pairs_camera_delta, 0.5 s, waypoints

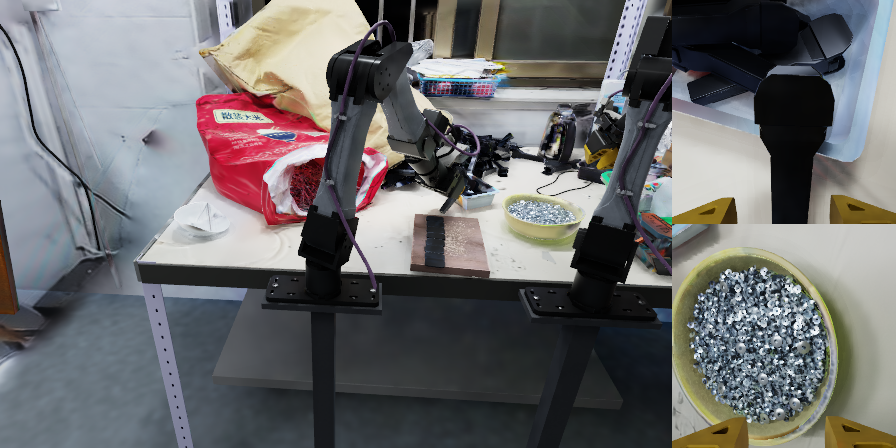R 570 -138 1019, -41 65 64, 91 33 24, 24. L 278 -83 1140, 56 38 74, 65 35 -68, 31. Camera 521, 0 -88 -47

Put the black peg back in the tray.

R: position x=+0 y=+0 z=+0 grip=+1 | L: position x=+11 y=+20 z=+16 rotation rx=+1.8 ry=+1.8 rz=-0.5 grip=+1
